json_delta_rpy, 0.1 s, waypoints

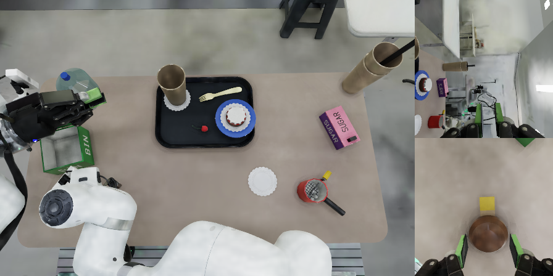R 329 303 35, 6 8 -99, 83 -56 0, 65. L 536 220 372, 41 -91 0, 0 0 100, 20. Camera 314 -17 875, 25 1 -97, -1 -100 -1

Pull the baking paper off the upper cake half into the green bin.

{"right": {"position": {"x": -0.8, "y": 0.0, "z": -19.8}, "rotation": {"roll": 0.0, "pitch": 0.1, "yaw": 0.2}, "grip": 0.96}, "left": {"position": {"x": -0.3, "y": -0.2, "z": 0.1}, "rotation": {"roll": -0.2, "pitch": 0.0, "yaw": 0.1}}}
